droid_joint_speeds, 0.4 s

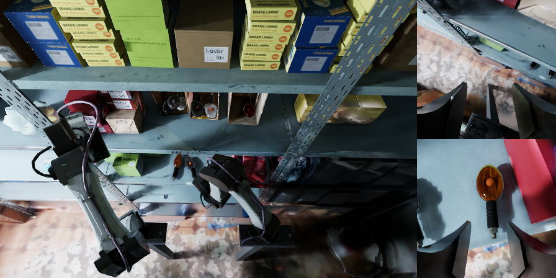R joints 53 136 35 52 57 43, 300 -64 81, 89 -21 -41, -23 -97 1, 48. L joints 36 56 76 -64 9 8, 201 369 472, 67 29 -68, 41 -91 1, 59. Camera -163 -20 1143, 54 1 -84, 2 -100 1

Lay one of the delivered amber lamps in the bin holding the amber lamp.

[-0.09, 0.17, 0.04, 0.23, -0.07, -0.12, 0.46, 0.00, 0.00, 0.00, 0.00, 0.00, 0.00, 0.32]
